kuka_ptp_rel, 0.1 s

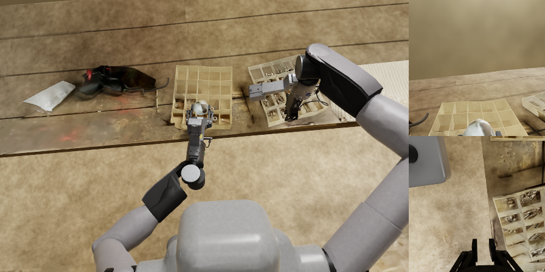R joints 125 42 -131 -85 38 38 74, 458 -249 172, 0 0 -100, 99 -14 0, 17. L joints -22 21 57 -97 -35 6 44, 549 24 95, 98 -17 -12, -17 -98 0, 51. Camera 2 44 1101, 40 -2 -92, -9 -100 -2

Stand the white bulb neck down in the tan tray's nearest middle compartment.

R: GRIP(16.7)
L: PTP_REL {A1 0.19, A2 -0.15, A3 0.21, A4 0.90, A5 0.33, A6 -0.93, A7 -0.26}
L: GRIP(10.2)
